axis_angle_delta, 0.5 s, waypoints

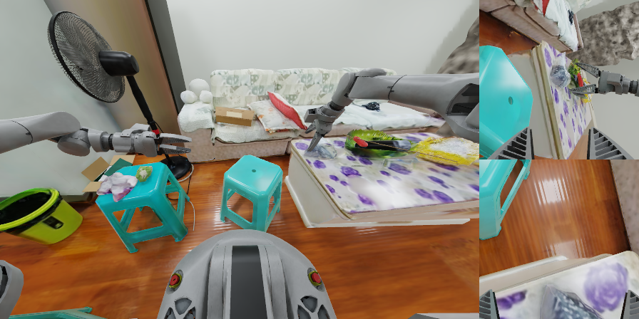R 711 -382 589, 38 3 -92, 91 -15 38, 119. L 530 237 677, 27 -93 -24, -18 -29 94, 52. Base. Camera 41 21 982, 79 -1 -62, -1 -100 0

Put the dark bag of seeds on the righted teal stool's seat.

right position: 2.4 -14.0 -0.9; rotation: -1.00 -0.05 0.02 15.3; gripper: 12.0
left position: 0.0 0.0 0.0; rotation: 0.27 -0.96 -0.02 0.1; gripper: 5.4
base: 0.0 0.0 0.0
